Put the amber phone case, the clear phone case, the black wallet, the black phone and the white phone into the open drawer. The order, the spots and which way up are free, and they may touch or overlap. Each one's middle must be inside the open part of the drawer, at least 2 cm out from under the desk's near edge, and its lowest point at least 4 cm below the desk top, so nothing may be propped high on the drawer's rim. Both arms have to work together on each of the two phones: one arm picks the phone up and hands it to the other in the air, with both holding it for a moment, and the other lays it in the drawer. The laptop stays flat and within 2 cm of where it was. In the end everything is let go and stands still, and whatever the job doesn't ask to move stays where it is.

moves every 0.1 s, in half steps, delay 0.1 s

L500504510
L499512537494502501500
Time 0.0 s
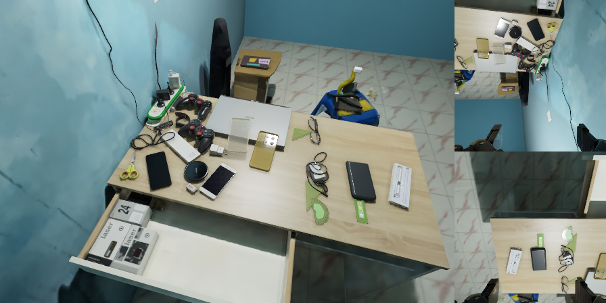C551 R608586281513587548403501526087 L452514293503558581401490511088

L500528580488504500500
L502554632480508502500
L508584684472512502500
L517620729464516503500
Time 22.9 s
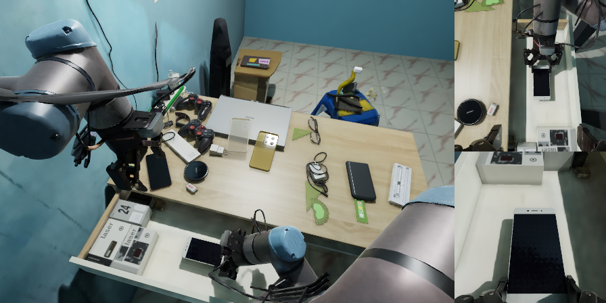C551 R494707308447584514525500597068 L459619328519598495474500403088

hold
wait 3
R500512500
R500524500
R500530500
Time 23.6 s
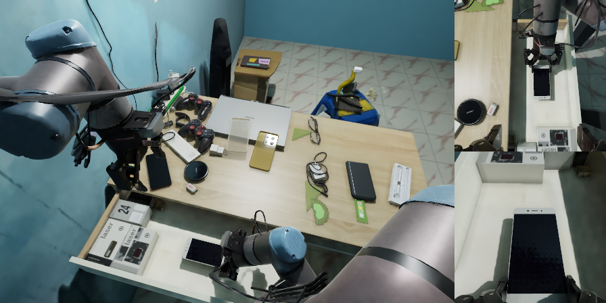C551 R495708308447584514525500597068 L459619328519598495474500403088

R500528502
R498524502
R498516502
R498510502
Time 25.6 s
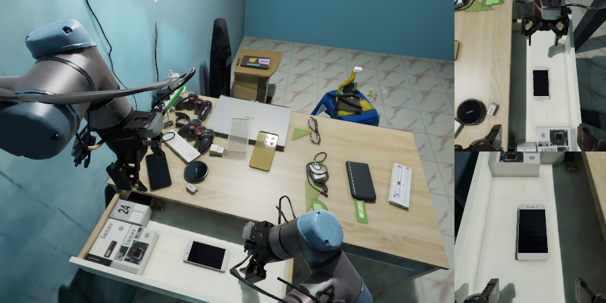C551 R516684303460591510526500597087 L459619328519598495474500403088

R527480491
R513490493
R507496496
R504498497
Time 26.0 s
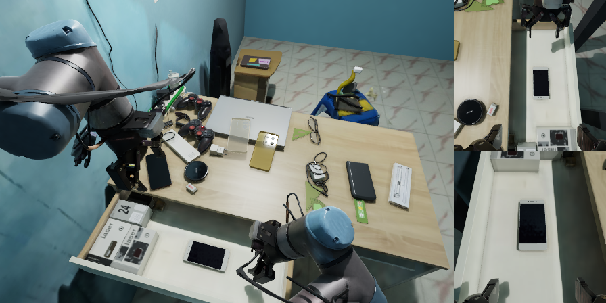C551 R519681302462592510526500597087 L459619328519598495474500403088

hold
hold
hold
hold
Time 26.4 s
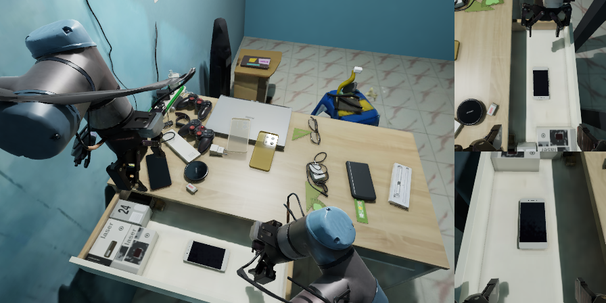C551 R519681302463592510526500597087 L459620328519598495474500403088

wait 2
L497504505500494500500
L496508511498488502500
L493516518496480503500
L491524526495472505500
L489532535493464505500
L486540542493456507500
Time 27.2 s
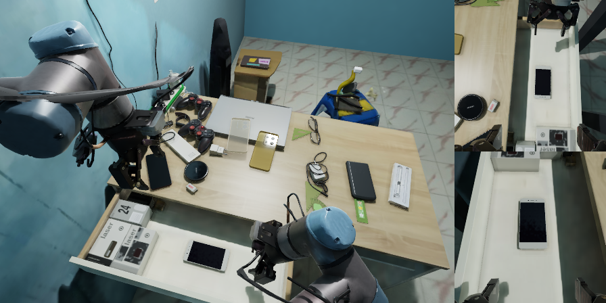C551 R519681302463592510526500597087 L458621330518598495483498402088

L483548548491448508500
L482554553491442508500
L481562557492436510500
L478568562492430510500
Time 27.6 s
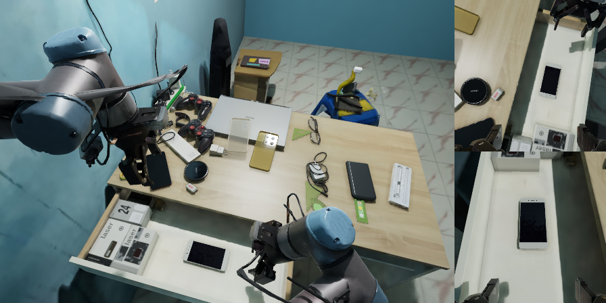C551 R519681302462592510526500597087 L456627336516599495504495400088

L476574564490424510500
L476578564490420510500
L474582566490416510500
L474586566492414510500
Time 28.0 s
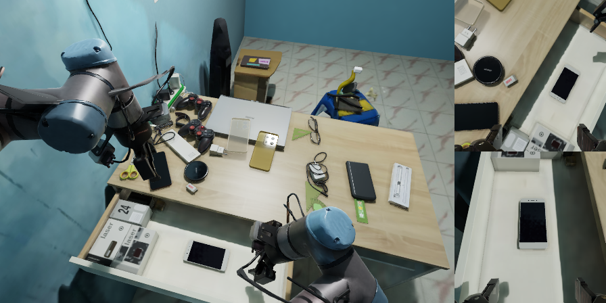C551 R519681302462592510526500597087 L453636344513599496536491407088

L472590565492410512500
L472592563492408512500
L471594561492408512500
L473596558494408511500
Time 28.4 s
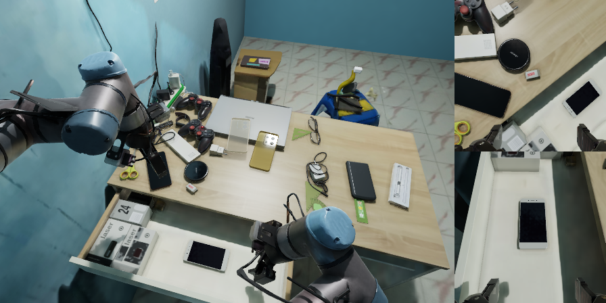C551 R519681302462592510526500597087 L450646352510599497568491427088

L472596556494408509500
L474596552496410509500
L475596548496412509500
L476594544498414509500
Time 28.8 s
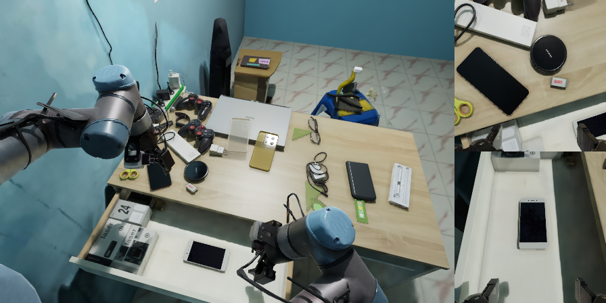C551 R519681302462592510526500597087 L447658359507600498590493458088

L478590541498416509500
L477586537500420508500
L478582533499424506500
L479576529499430506500
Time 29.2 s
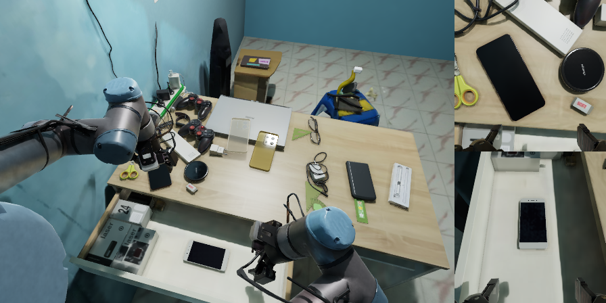C551 R519681302462592510526500597087 L444668364504600499600496491088

L482570524499436506500
L484564520499442506500
L487556517501450504500
L488548513501458504500
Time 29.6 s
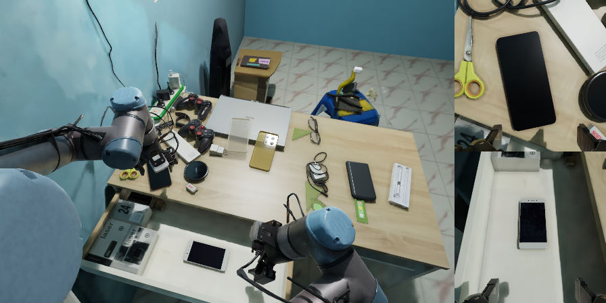C551 R519681302462592510526500597087 L442676367501600499599499517088

L492538510500466502500
L493528507500476502500
L495518505500484502500
L496512503500492500500
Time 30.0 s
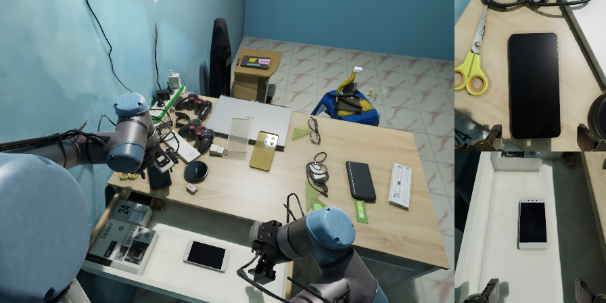C551 R519681302462592510526500597087 L441681368500600500595500530088

L498506500
L500504498
hold
hold
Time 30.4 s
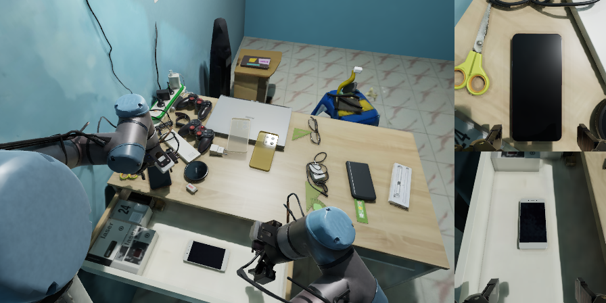C551 R519681302462592510526500597087 L441682368500600500595500532088

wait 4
L498512502
L496524503
L497534505
L497530505
L498534502
L498536502
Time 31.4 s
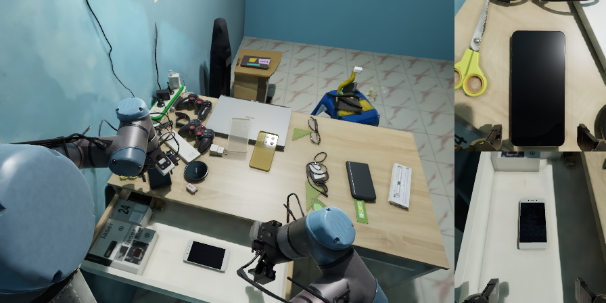C551 R519681302462592510526500597087 L441685368500600500595500532088

L500542500
L500536500
L500530500
L500524500
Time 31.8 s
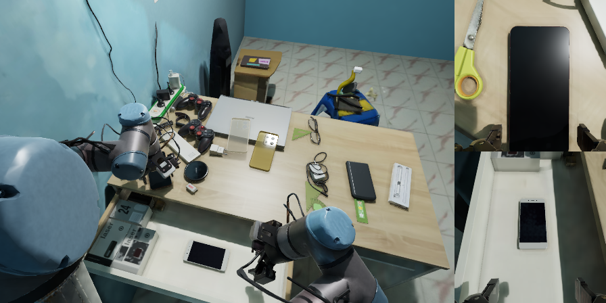C551 R519681302462592510526500597087 L441690368500600500595500532088

L500516500
L500512500
L500506500
L500504500
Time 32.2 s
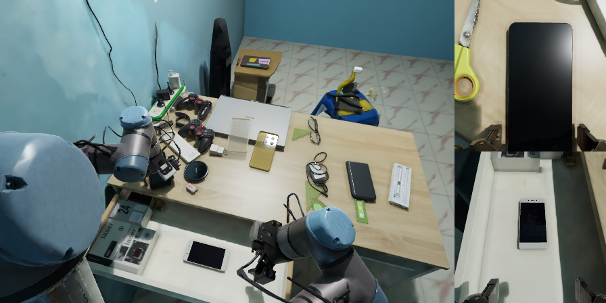C551 R519681302462592510526500597087 L441692368500600500595500532088

L500502500500500500470
L500500500500500500470
L500500500500500500470
hold
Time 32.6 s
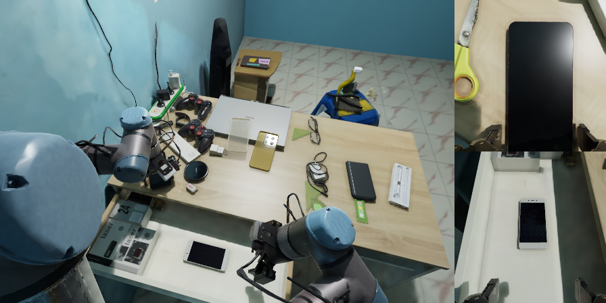C551 R519681302462592510526500597087 L441692368500600500595500532081

L500500500500500500478
L500500500500500500485
R495484505 L500476500500500500485
R489466508 L500450500500500500485
R481440516 L504410497500506502490
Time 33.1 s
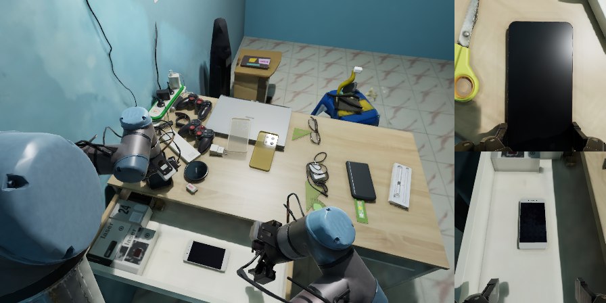C551 R519680302463592510526500597087 L441691368501600499595500532074

R474416522 L505374497502512502490
R474418522 L514384487504526501490
R475424519 L522402475504540501490
R479434516 L528424466506550501490
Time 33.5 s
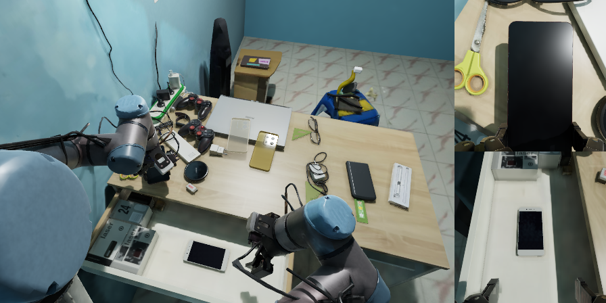C551 R516672304463592510526500597087 L441679367500600500597500525074

R483442516 L531440461506558501490
R482446514 L534450456506562501490
R484450513 L536454454506564501490
R484450513 L536458454506564501490
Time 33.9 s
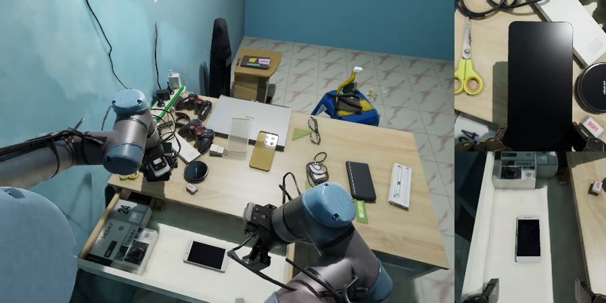C551 R514665306463592510526500597087 L445672362500600502600500501074

R484450513 L536458454506564499490
R484450513 L536458454506564499490
R484450513 L536458454508564498490
R484452513 L538458454508566498490
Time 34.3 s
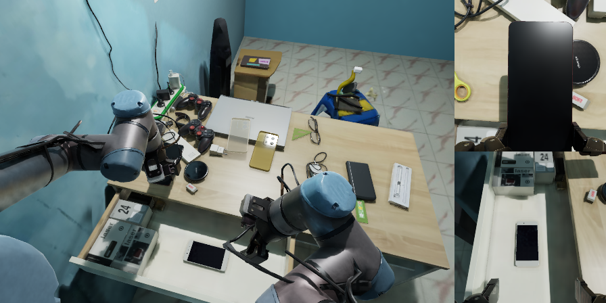C551 R512659308463592510526500597087 L449667357501600504597500475074

R484452513 L538460454507566496490
R482452514 L538460454505566497490
R482450514 L537460452505564497490
R482450514 L537460452505564497490
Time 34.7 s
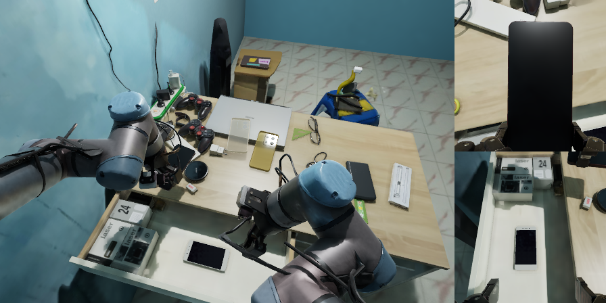C551 R510653309463592510526500597087 L454662351504600506586500449074

R484450511 L537460452505564497490
R484450511 L537460452505564495490
R484450511 L538458454505566495490
R484450513 L536458454505566495490
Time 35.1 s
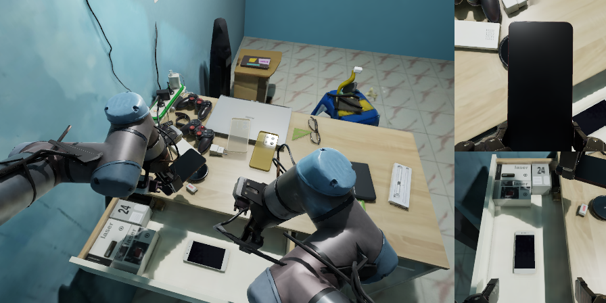C551 R508648311463592510526500597087 L458658345508599507570500428074

R484450513 L536458454505566495490
R484450513 L535460452503564495490
R484450513 L537460452503564495490
R484450513 L537460452503564495490
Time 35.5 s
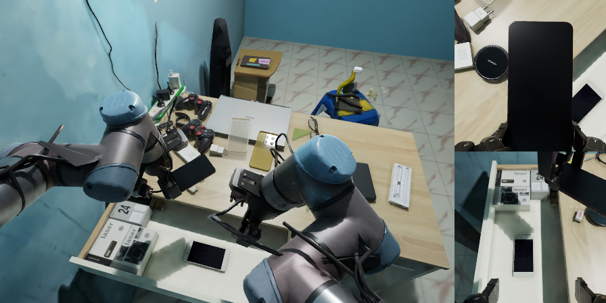C551 R507642312463592510526500597087 L462653340511599506547500412074

R484450513 L537460452503564495490
R484452511 L537458452503564493490
R484452511 L538458454503564493490
R484452511 L538456454503566493490
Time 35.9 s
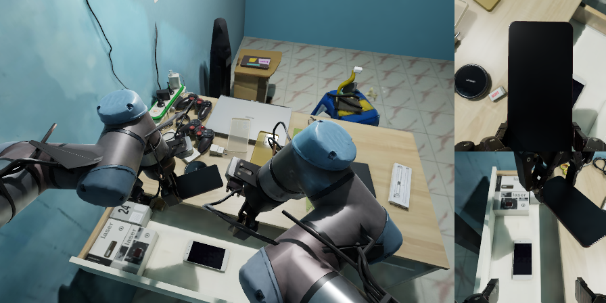C551 R505636314463592510526500597087 L467649334515599503522499403074

R484450513 L536456454501566494490
R484450513 L536458454501564494490
R484450513 L536458456501564494490
R486456511 L533462461501556494490
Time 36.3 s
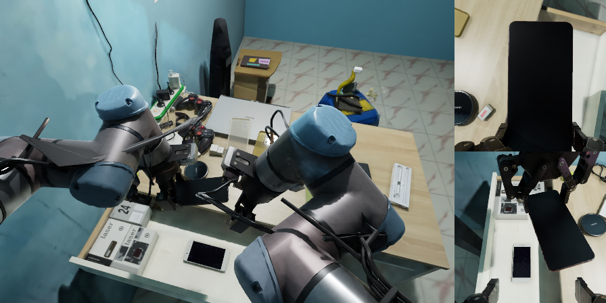C551 R503630315463592510526500597087 L471644328518598498495499400074

R487462509 L528466466501550496490
R491474506 L520474476501534496490
R493482504 L513482485502522498490
R496490503 L509488492502512498490
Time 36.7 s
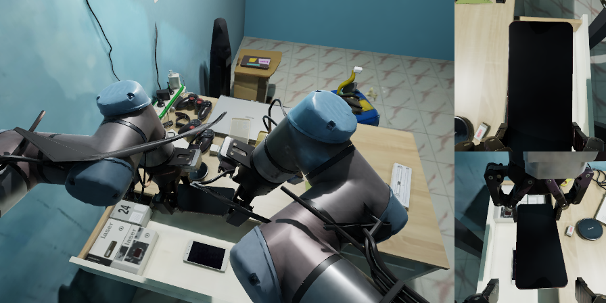C551 R502626316462592510526500597087 L474641324519598495477499403074

R496494501 L505490497502506500490
L502492500
L502494500
L500494500
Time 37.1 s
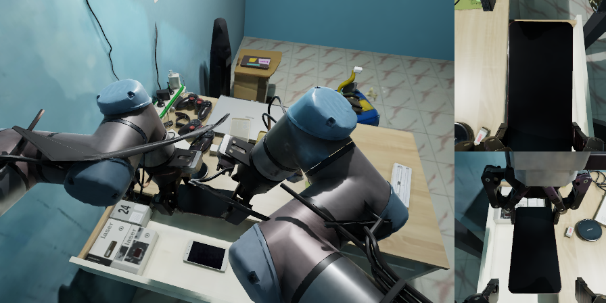C551 R501626317462592510526500597087 L474641324519598495474500403074

hold
hold
hold
hold
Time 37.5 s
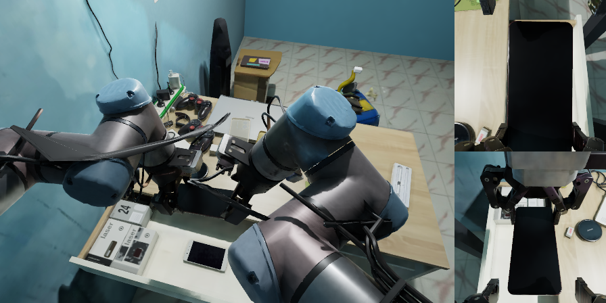C551 R501625317462592510526500597087 L474640324519598495474500403074

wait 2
R498508500
R494516501500502500500
R490520500
R490524500
R490522500
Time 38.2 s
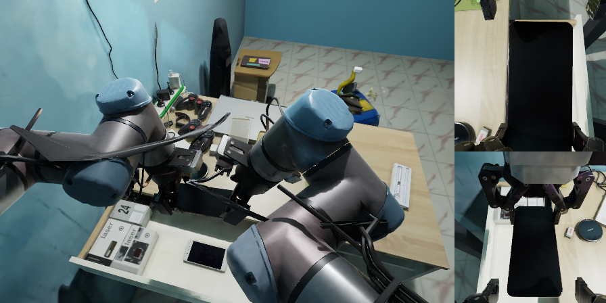C551 R500627317463592510526500596087 L474640324519598495474500403074

R492522500
R492520500
R492520502
R494518501
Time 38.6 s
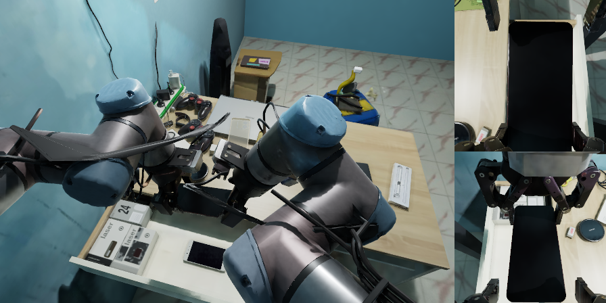C551 R499629317463592510527500596087 L474640324519598495474500403074

R494516501
R494516501
R496514501
R496512501
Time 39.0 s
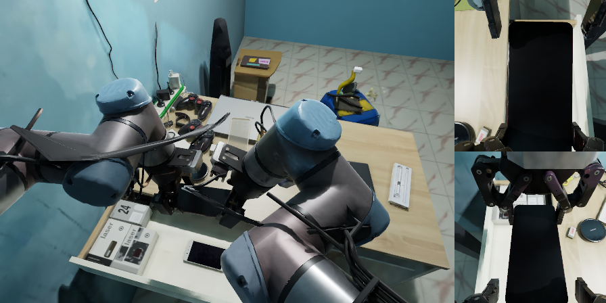C551 R499631317463592510527500596087 L474640324519598495474500403074

R496512501
R496510501
R496510501
R498510500
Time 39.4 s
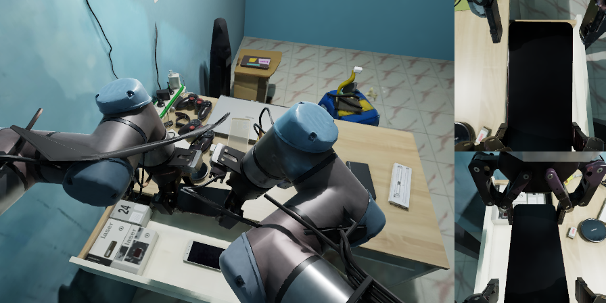C551 R498632317463592510527500596087 L474640324519598495474500403074

R498510498
R498510498
R498508498
R498508500
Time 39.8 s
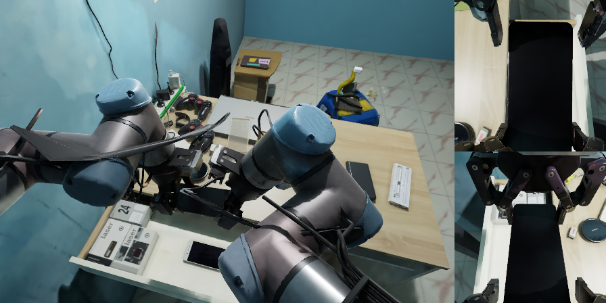C551 R498633317463592510527500596087 L474640324519598495474500403074

R498508500
R498508500
R498506500
R498506500
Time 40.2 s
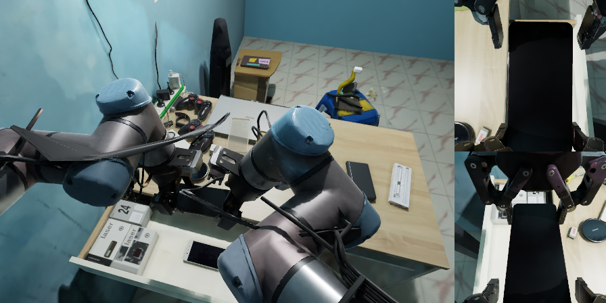C551 R497634317463592510527500596087 L474640324519598495474500403074

R500504500
hold
R500502498500502500471
R500502498500502500471
